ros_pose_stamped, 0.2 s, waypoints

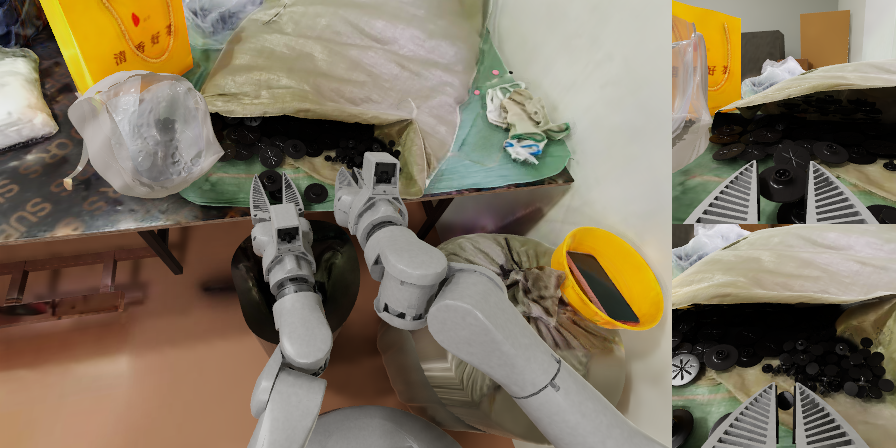R 740 37 64, 85 3 -53, -1 -100 -7, 14. L 744 190 42, 97 14 -19, 13 -99 -5, 43. Camera 340 158 601, 47 -14 -87, -10 -99 10
right_pose: {position: {x: 0.7401, y: 0.0370, z: 0.0636}, orientation: {x: -0.875, y: 0.022, z: -0.483, w: 0.030}}
right_gripper: {position: 0.0144}
left_pose: {position: {x: 0.7438, y: 0.1897, z: 0.0422}, orientation: {x: -0.769, y: -0.036, z: -0.635, w: 0.062}}
left_gripper: {position: 0.0433}

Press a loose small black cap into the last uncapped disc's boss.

right_pose: {position: {x: 0.7316, y: 0.0436, z: 0.0737}, orientation: {x: -0.904, y: 0.000, z: -0.421, w: 0.077}}
right_gripper: {position: 0.0104}
left_pose: {position: {x: 0.7384, y: 0.1677, z: 0.0472}, orientation: {x: -0.750, y: 0.038, z: -0.659, w: 0.043}}
left_gripper: {position: 0.0327}
